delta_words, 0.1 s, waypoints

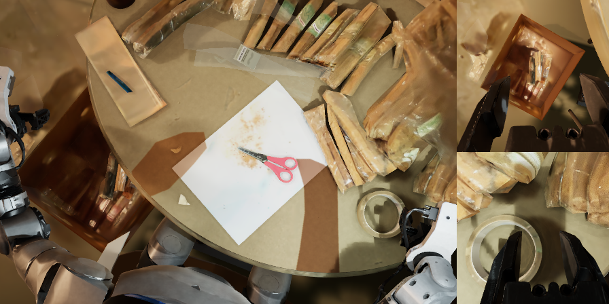R 360 790 27, 20 70 68, 96 0 -28, 37. L -398 782 228, 3 85 52, 100 0 -5, 68. Camera 858, 0 98 19, 100 0 0

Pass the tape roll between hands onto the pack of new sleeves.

R down 40 tipaway 0 close 1 L right 0 tipaway 0
